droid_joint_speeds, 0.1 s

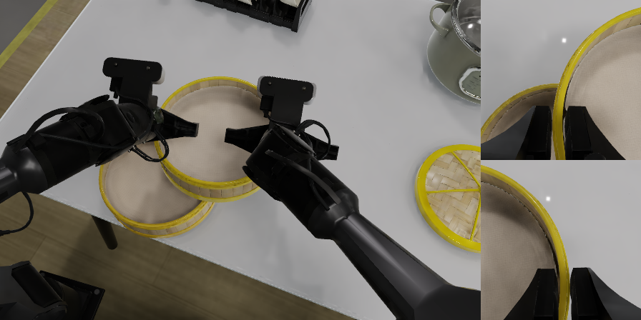R joints 51 106 -86 -33 47 65, 345 19 159, 59 8 -80, 14 -99 0, 8. L joints -27 79 -54 32 45 -56, 313 223 162, 58 10 -80, 15 -99 -2, 8. Camera 17 -22 737, 42 14 -90, 32 -95 0

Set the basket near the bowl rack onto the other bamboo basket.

[0.26, 0.14, -0.20, 0.02, 0.14, 0.09, 1.00, 0.26, -0.44, 0.35, -0.17, 0.02, 0.28, 1.00]
